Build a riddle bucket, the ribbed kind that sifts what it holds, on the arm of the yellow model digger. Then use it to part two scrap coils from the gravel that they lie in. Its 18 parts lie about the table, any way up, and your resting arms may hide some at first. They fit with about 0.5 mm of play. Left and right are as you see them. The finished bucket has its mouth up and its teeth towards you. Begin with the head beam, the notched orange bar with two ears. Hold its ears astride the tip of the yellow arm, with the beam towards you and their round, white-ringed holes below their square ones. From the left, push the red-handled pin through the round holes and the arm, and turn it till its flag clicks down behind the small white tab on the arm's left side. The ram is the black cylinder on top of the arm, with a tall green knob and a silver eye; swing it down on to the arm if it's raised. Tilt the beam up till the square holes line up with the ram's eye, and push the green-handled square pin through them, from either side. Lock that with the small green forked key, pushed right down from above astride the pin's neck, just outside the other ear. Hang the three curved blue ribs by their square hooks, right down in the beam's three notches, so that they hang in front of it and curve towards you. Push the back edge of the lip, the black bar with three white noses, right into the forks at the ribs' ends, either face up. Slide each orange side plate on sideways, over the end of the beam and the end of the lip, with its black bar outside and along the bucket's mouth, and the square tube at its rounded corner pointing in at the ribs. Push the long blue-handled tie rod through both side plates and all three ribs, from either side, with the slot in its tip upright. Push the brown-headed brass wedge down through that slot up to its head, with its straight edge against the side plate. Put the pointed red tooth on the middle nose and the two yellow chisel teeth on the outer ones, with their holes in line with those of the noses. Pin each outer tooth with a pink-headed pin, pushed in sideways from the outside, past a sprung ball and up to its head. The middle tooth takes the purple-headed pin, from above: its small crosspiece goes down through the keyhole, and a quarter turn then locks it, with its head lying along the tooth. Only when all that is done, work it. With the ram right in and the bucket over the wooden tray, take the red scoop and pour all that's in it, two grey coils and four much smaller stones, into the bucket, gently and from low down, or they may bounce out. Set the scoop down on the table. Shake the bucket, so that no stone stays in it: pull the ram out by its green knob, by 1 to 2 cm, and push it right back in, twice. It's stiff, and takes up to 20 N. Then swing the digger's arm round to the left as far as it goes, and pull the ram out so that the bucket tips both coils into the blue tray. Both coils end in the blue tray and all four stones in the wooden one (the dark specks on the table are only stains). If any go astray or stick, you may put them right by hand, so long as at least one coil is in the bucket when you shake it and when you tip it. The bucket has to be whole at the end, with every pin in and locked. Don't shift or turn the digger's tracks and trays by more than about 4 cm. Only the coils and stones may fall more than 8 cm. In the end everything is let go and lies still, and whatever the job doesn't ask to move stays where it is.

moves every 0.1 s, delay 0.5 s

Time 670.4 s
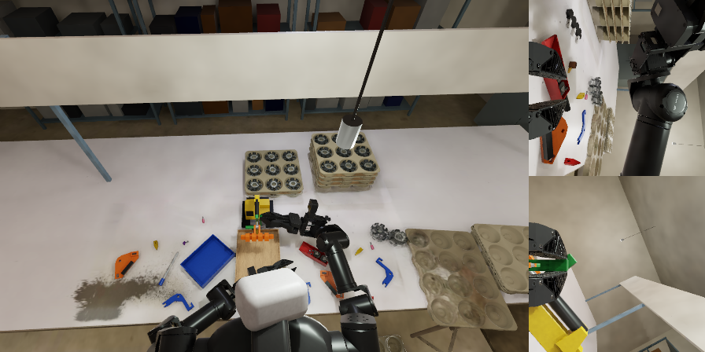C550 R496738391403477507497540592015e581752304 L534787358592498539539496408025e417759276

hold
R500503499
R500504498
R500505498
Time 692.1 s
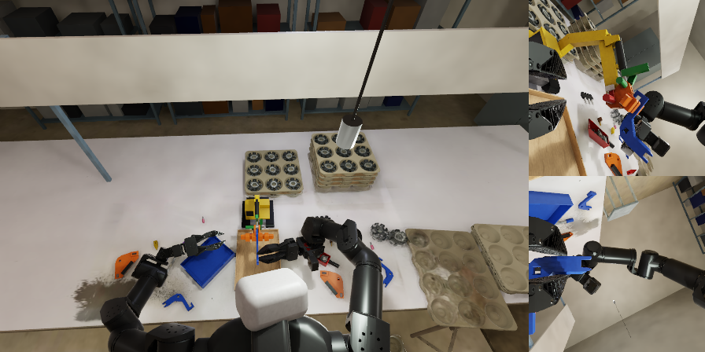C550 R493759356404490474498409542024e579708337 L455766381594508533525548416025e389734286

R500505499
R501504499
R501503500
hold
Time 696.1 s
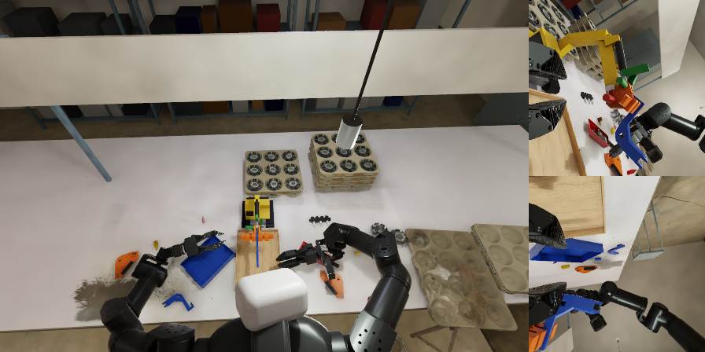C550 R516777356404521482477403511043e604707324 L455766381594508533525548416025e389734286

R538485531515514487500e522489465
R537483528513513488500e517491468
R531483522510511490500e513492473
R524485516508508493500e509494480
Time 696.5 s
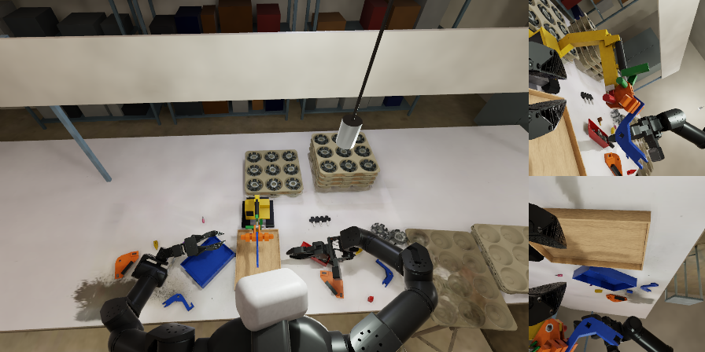C550 R529781368410544507456411489043e619702311 L455766381594508533525548416025e389734286

R514490509505505496500e505497487
R506496504502502498500e502499494
hold
hold
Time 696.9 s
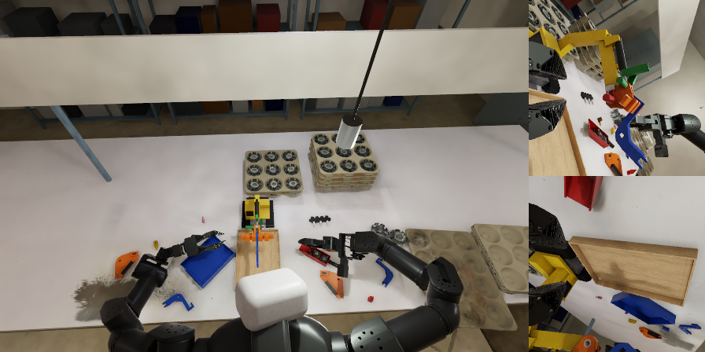C550 R544776381424555533437424482043e628698298 L455766381594508533525548416025e389734286

hold
hold
R505504501500502499500e501500497
R517512502499506496500e502500493
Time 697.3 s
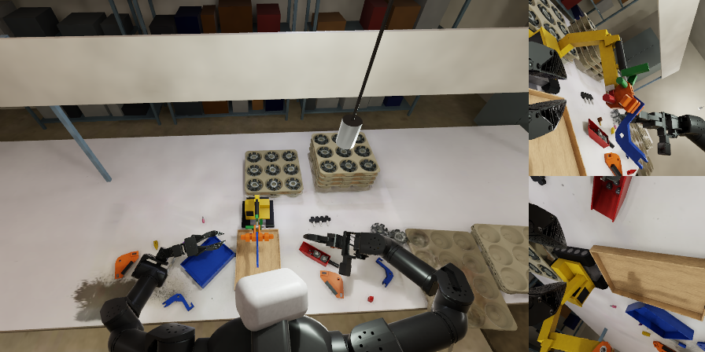C550 R549773384428557541433428482043e630697293 L455766381594508533525548416025e389734286

R533523502498511492500e504501487
R550534500497516488500e506501482
R564540496496520485500e506500477
R577543488494523483500e507498474
R587544476492526482500e506497471
R593540465491528481500e506495470
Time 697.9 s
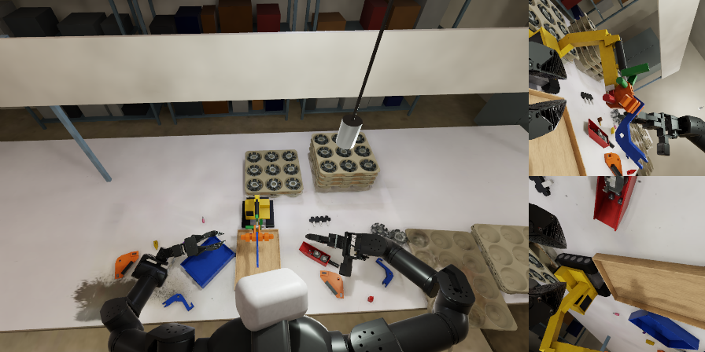C550 R554776385434560544428432486043e631697291 L455766381594508533525548416025e389734286

R594535453489528481500e504493470
R591527445488527482500e503492471
R583520438488525483500e502492473
R571512439490523485500e501492476
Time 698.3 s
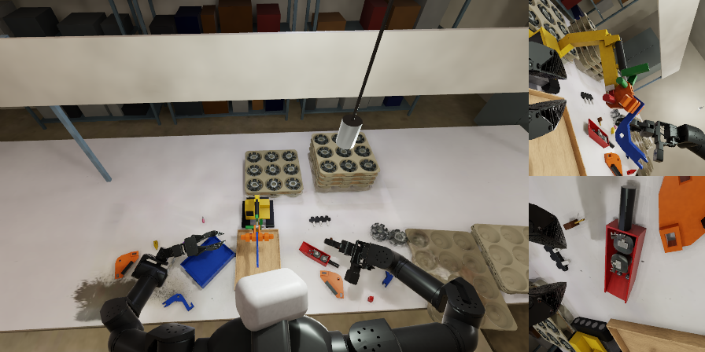C550 R582791385465575557414450514043e634696283 L455766381594508533525548416025e389734286

R556507444491519488500e500492480
R541504453492515491500e500494485
R523502471496509495500e500496491
R507502487498503498500e500498496
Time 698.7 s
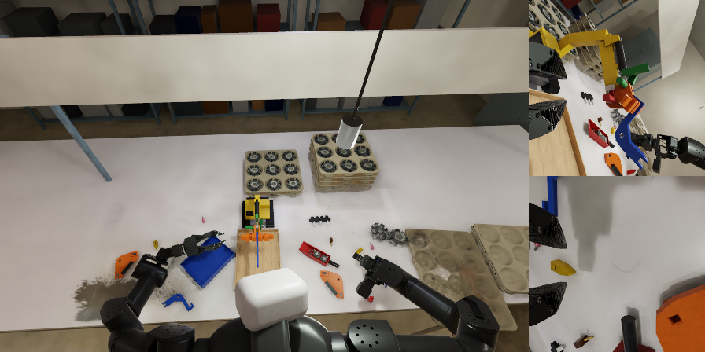C550 R621804368511586550418480553043e636694271 L455766381594508533525548416025e389734286

R501501495
hold
hold
hold
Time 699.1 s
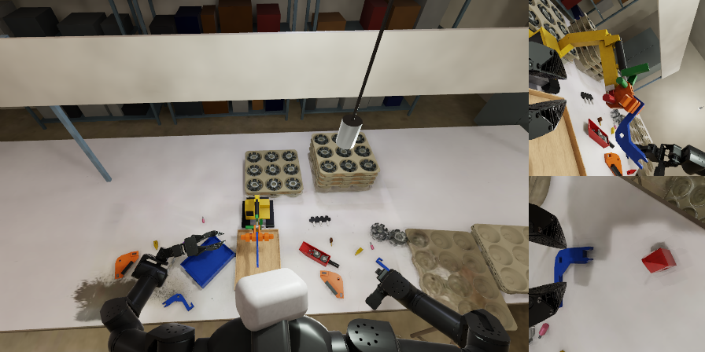C550 R643806349536587535432499573043e636691264 L455766381594508533525548416025e389734286

R502505501501500500496
R505511503
R505512503
R505512503
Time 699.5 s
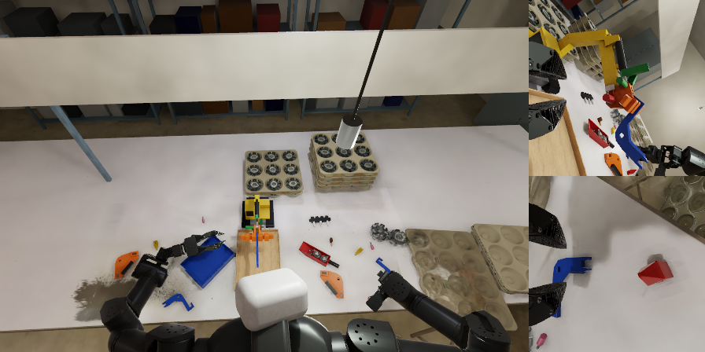C550 R644806347537587533433501574043e636691264 L455766381594508533525548416025e389734286

R504512503
R504510502
R503507501
R502506501
R501504500
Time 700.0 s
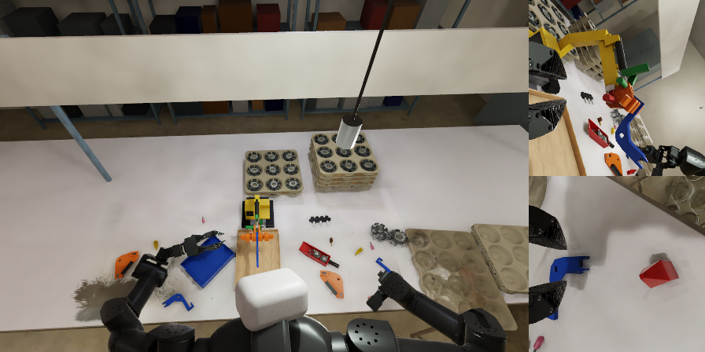C550 R646809348538586534433500574040e636692266 L455766381594508533525548416025e389734286

R500503499
R500502499500500500460
R500501499500500500460
R500501500500500500470
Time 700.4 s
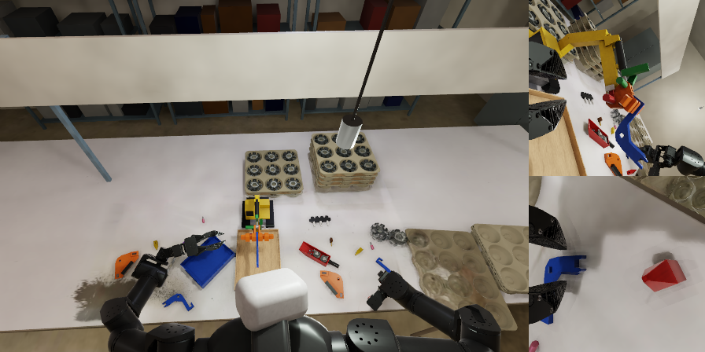C550 R647812349538586534433500574040e636694268 L455766381594508533525548416025e389734286

R499501499500500501477
R499501499500500501477
R499501499500500500477
R499495499
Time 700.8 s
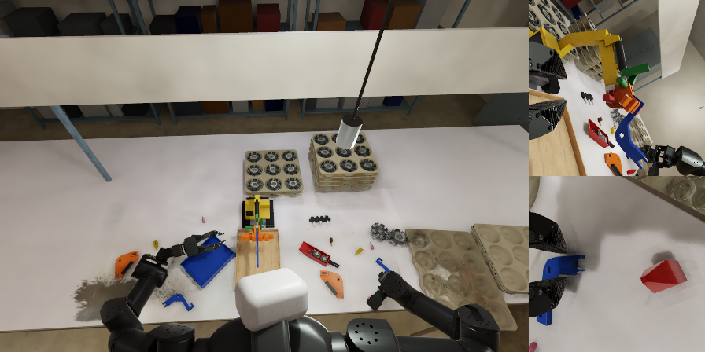C550 R647813349538586534433500574027e636694269 L455766381594508533525548416025e389734286

R499490499
R500486502
R500484503
R500484503
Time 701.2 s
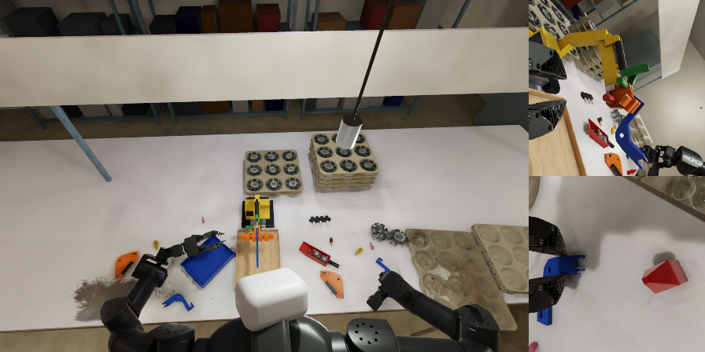C550 R648813350538586534433500574024e636694268 L455766381594508533525548416025e389734286

R501483503
R500489503
R500495502
hold
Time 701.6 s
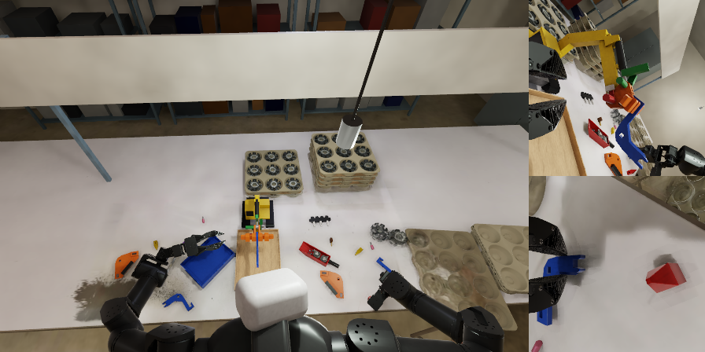C550 R647809349538586533433501574024e636693266 L455766381594508533525548416025e389734286

hold
hold
R489499508501499504490e500501502
R456498527505496512490e500503508
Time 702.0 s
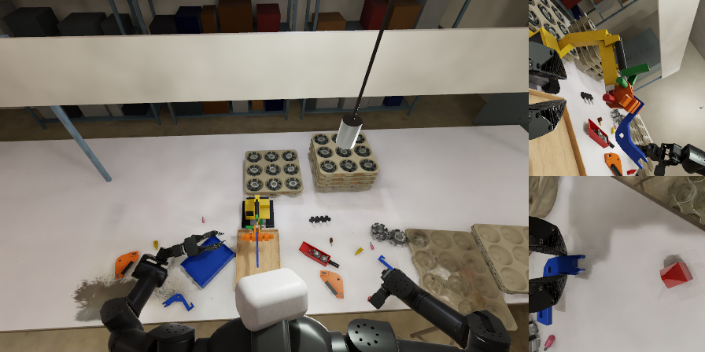C550 R647805349538586534433500574024e636691264 L455766381594508533525548416025e389734286

R411491552512491522490e500507516
R369477568516487532490e500509524
R341456570518485539490e499509530
R400466542512490524490e499506519
R395452532511489526490e498505520
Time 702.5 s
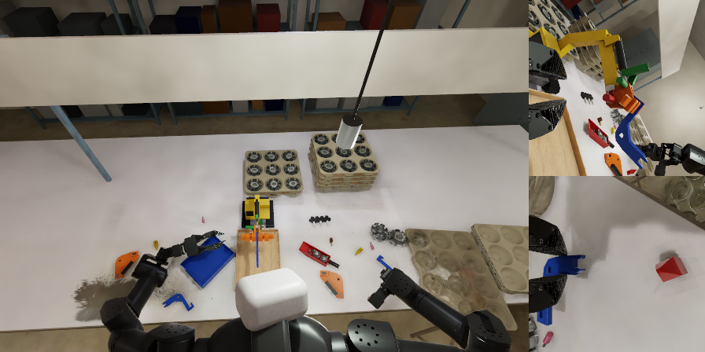C550 R643805351533588535432497574024e636691265 L455766381594508533525548416025e389734286

R362426529513487537490e496505528
R394439521511489526490e497503522
R410436507509490524490e496501521
R396418499508488531490e494499526
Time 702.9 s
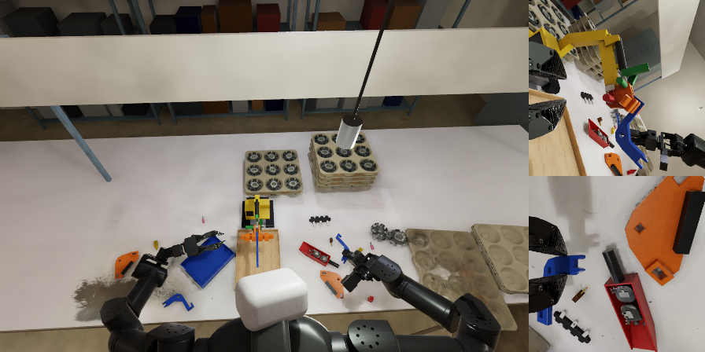C550 R593794373488583554433453557024e635694273 L455766381594508533525548416025e389734286

R388404489509485532490e493498530
R424426486506490524490e494498522
R456455488503494514490e496499513
R483481496501497506490e498500506
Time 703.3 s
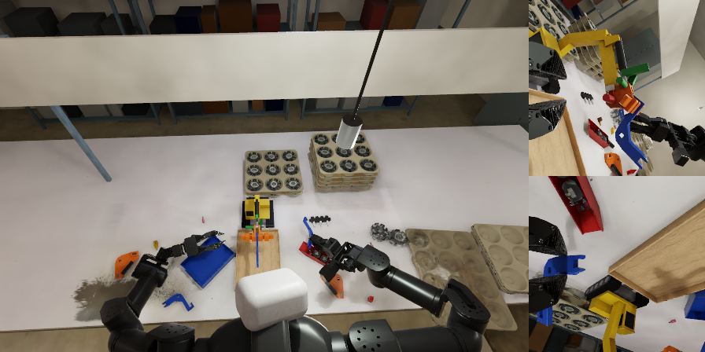C550 R550771381450563559451423540024e634696282 L455766381594508533525548416025e389734286

R497495500
hold
hold
hold
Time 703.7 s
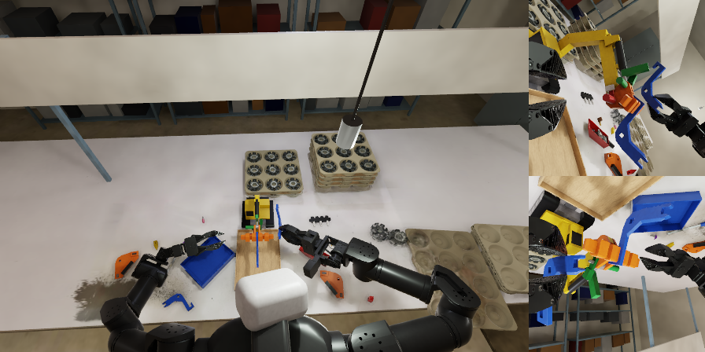C550 R515740377422533553479406528024e632695290 L455766381594508533525548416025e389734286

R484502490496499506490e497502507
R460506472487496517490e492505520
R454510464484495518490e490505524
R476509479491497508490e494503513
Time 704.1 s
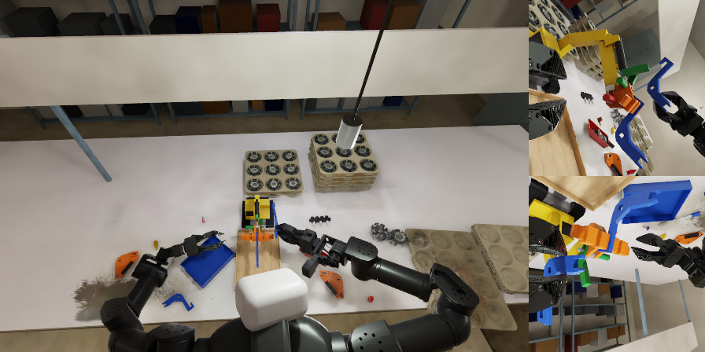C550 R512737376420530552482405527024e631695292 L455766381594508533525548416025e389734286

R494504494497499501490
hold
hold
hold
hold
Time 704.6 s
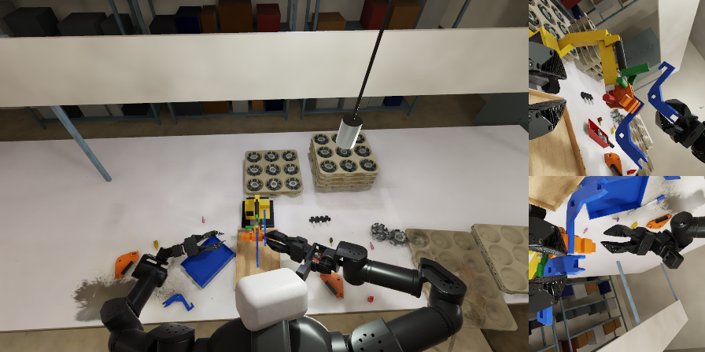C550 R500739367413522545498409541024e629697297 L455766381594508533525548416025e389734286

R500502499
R500505498
R500506498501500500490
R499507498
R500506497
R500506498
R500505498
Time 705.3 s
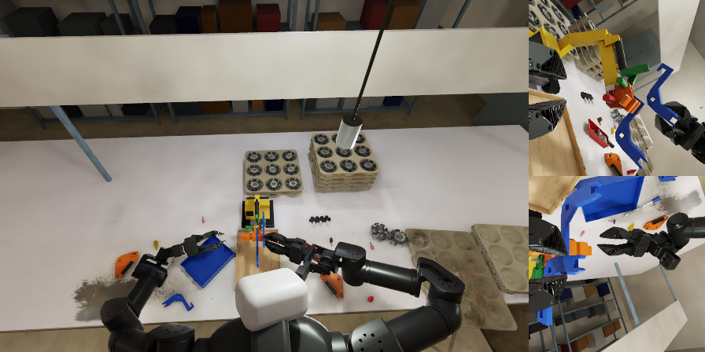C550 R500739366413523544498409542024e628697298 L455766381594508533525548416025e389734286

R500506498
R500506498
R500506497
R501505498
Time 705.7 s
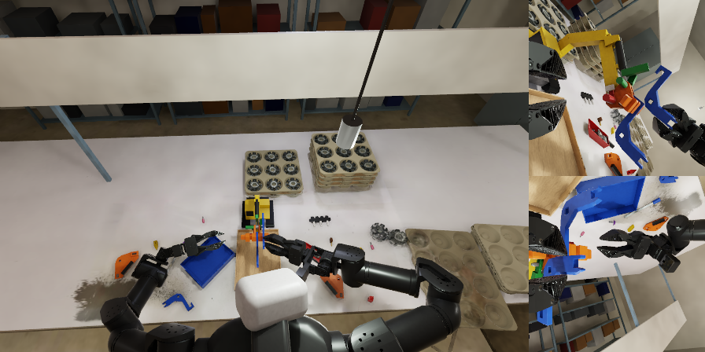C550 R499741365413522544498409541024e628697298 L455766381594508533525548416025e389734286

R500504498
R500504498
R500505498
R500505497
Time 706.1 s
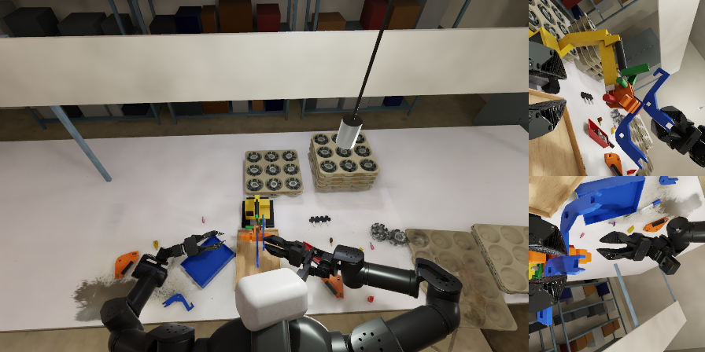C550 R499743365413522544498409541024e628698299 L455766381594508533525548416025e389734286

R501505497
R500504498
R500503499
hold
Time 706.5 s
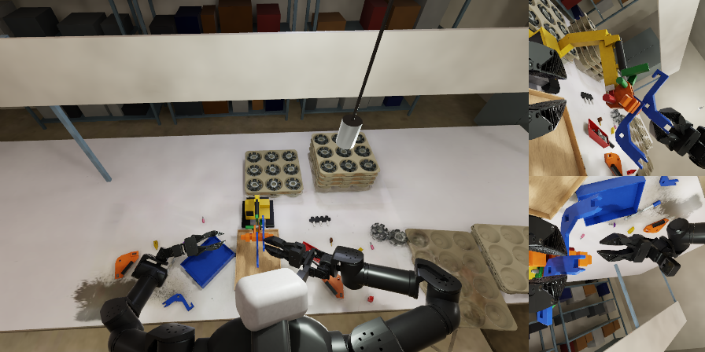C550 R499744364413522544498409541024e628698298 L455766381594508533525548416025e389734286

hold
hold
hold
hold
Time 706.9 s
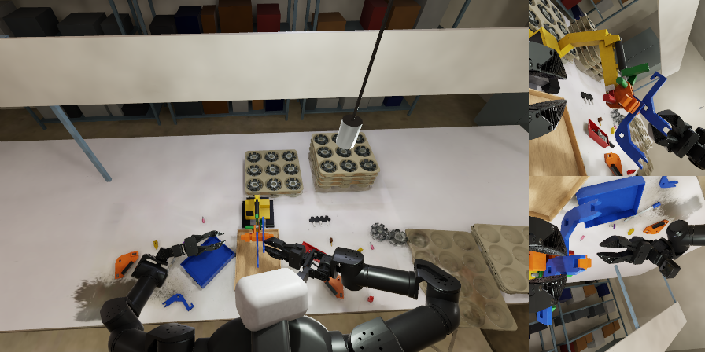C550 R499745364413522544498409541024e628699298 L455766381594508533525548416025e389734286

hold
R500504497
R500508493499500500490
R500512492
R500512493
R500513494
R500513494
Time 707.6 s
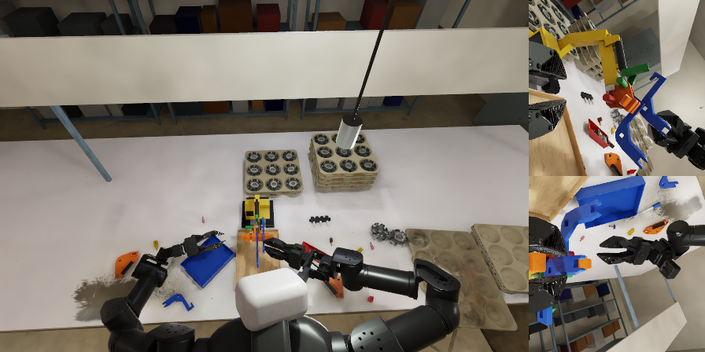C550 R500746363413522545498409541024e628699298 L455766381594508533525548416025e389734286

R500509496
R500508497
R500508497
R501510496
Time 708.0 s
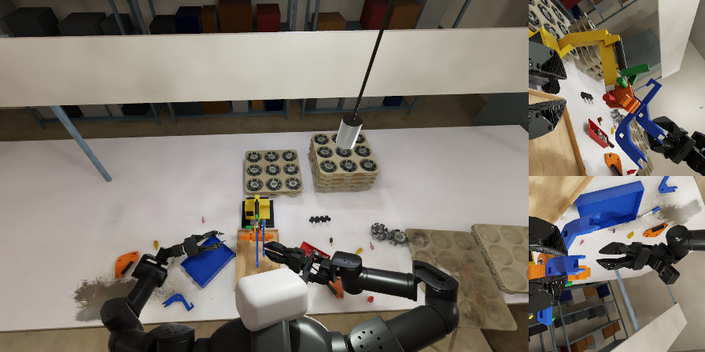C550 R500750361413522544498409542024e628700298 L455766381594508533525548416025e389734286

R501510496
R500508497
R500507497
R500507498
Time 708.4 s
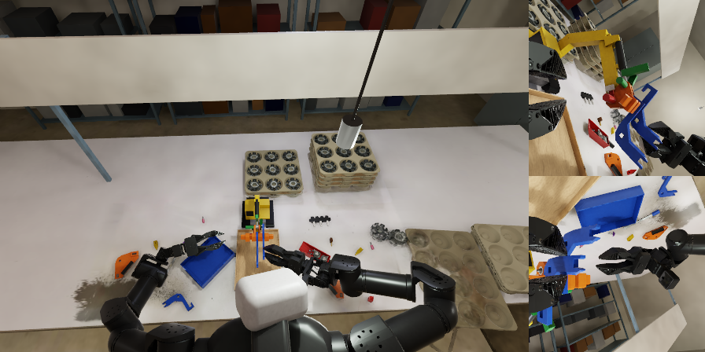C550 R500753359413522544498409542024e627701299 L455766381594508533525548416025e389734286

R501508497
R501508497
R500508497
R500505499
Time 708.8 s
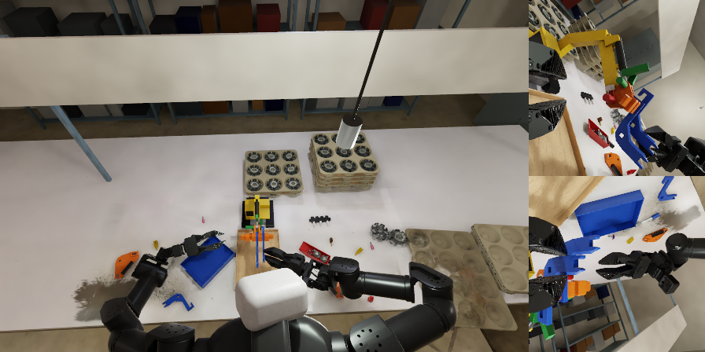C550 R500756358413522544498409542024e627702299 L455766381594508533525548416025e389734286

R501506499
R501507498
R501508497
R501508497
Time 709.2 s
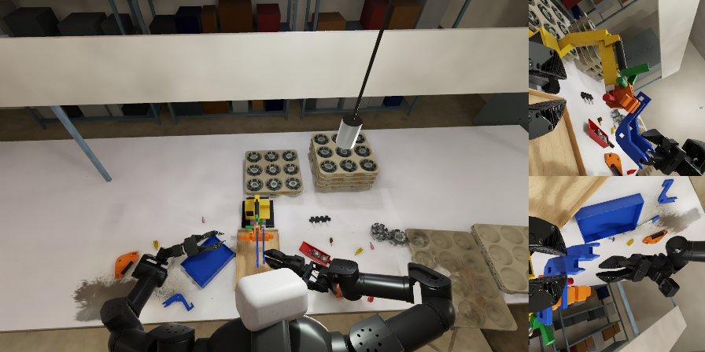C550 R500758357413522544498409542024e627703299 L455766381594508533525548416025e389734286

R500506498
R500505499
R501506499
R501507498
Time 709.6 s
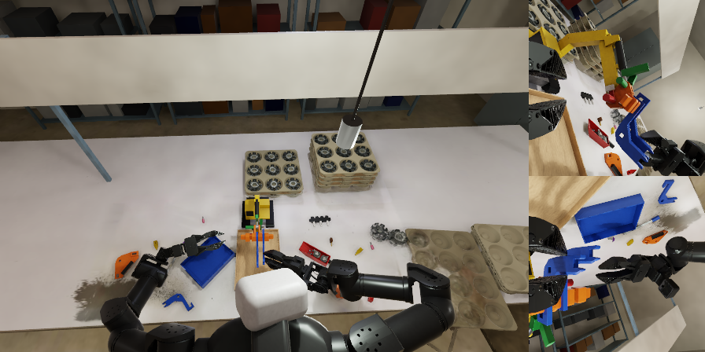C550 R500759357413522544498409541024e627703299 L455766381594508533525548416025e389734286

R501508498
R501506498
R501504499
R501503499
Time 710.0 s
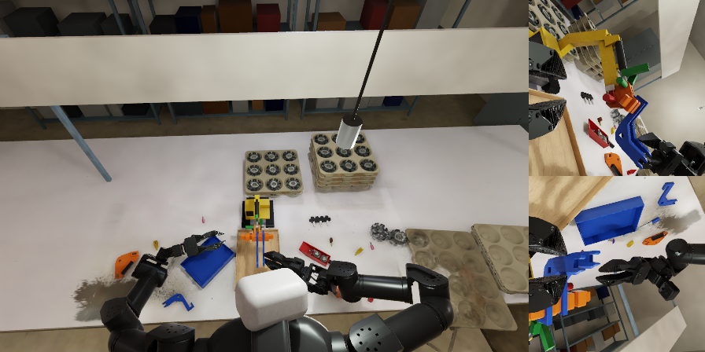C550 R500761356413522544498409541024e626704300 L455766381594508533525548416025e389734286

hold
hold
hold
hold
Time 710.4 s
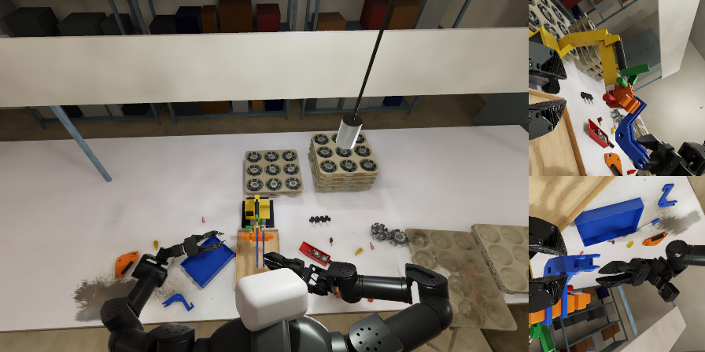C550 R500762355413522544498409541024e626704300 L455766381594508533525548416025e389734286

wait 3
R500501501499500500521
R500501501499500500521
R500500501500500500519
R499498499501500500508
R499498499
R498498499
R499498499
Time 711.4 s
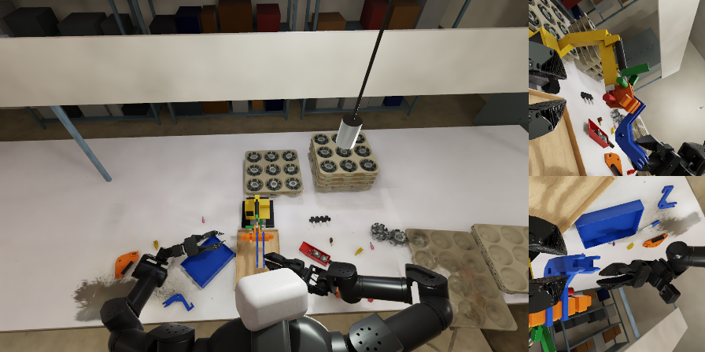C550 R500763355413523544498410543031e626704300 L455766381594508533525548416025e389734286

R498498499
R498498499
R498498499
R498498499
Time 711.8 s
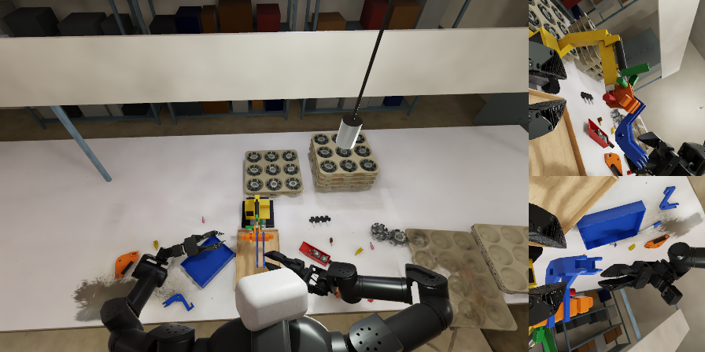C550 R500763356414524545497410543044e626704300 L455766381594508533525548416025e389734286

R499498499
R499498499
R499498499
hold
hold
R508497497e504495493
R521493489e511487479
R524492487e513486475
R513495494e507493486
R503497499
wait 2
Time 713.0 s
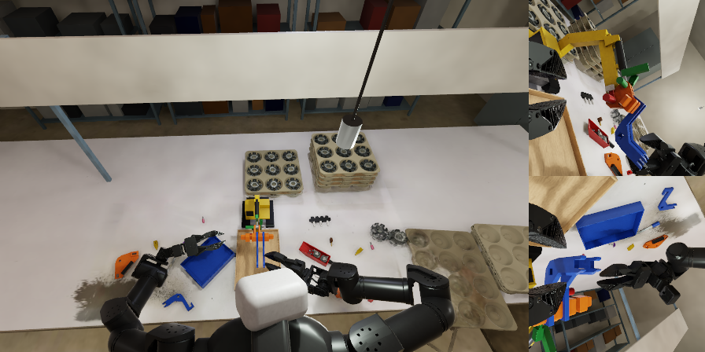C550 R502762354413523544497410543044e627703298 L455766381594508533525548416025e389734286

hold
hold
hold
hold
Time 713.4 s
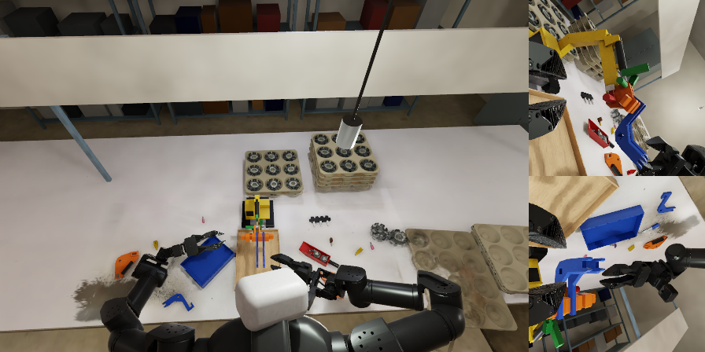C550 R507761352414523545497410543044e630700293 L455766381594508533525548416025e389734286

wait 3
L499500500501500501500e499499500
L497501499502500503500e498498498
L494502498503500505500e496496497
L491503498504500508500e494494495
L488505497506500511500e492493494
L484504497507500512500e490491493
L480505497508500514500e489489492
L477506497510501517500e488487491
L473506498511501519500e488486490
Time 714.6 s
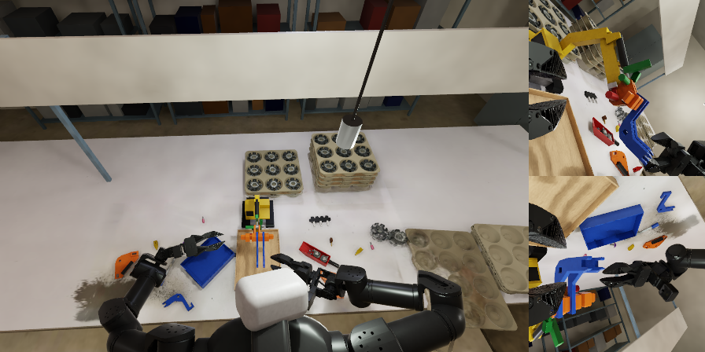C550 R507761352413523545498409542044e630700293 L454768380594512533522552417025e388733286

L470505499512501520500e487484489
L466505500512501521500e487482489
L462505502512502523500e487481489
L458503503513502524500e488480490
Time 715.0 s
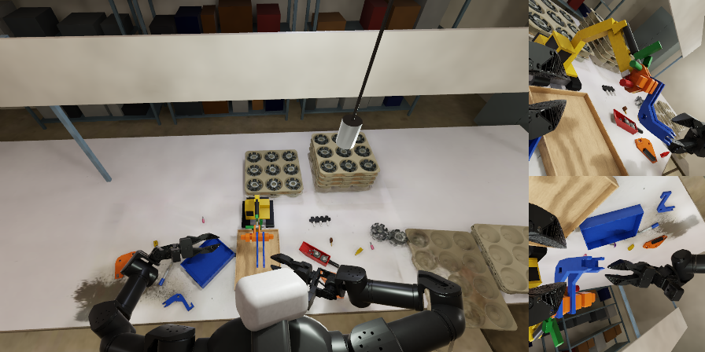C550 R507761352413523545498409542044e630700293 L448771379590527534510563423025e385729282

L455499505514503524500e488479489
L453496506513503525500e489478490
L452493507513503526500e490477490
L451489509513504526500e491477490
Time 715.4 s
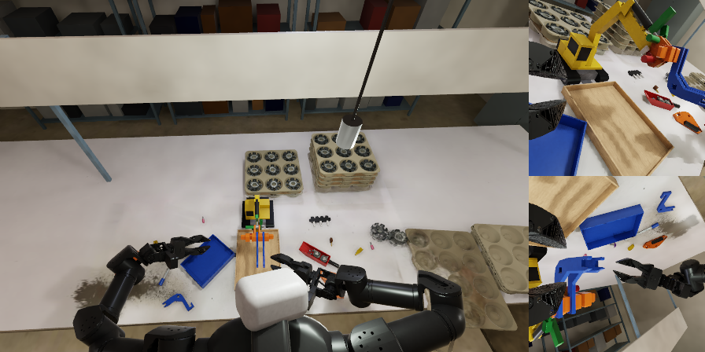C550 R507761352413523545498409542044e630700293 L435775378579548538487574434025e380723278

L451486509512505525500e492478492
L453482510512505524500e493478493
L455479511511505523500e494479493
L459477511510505522500e495480495
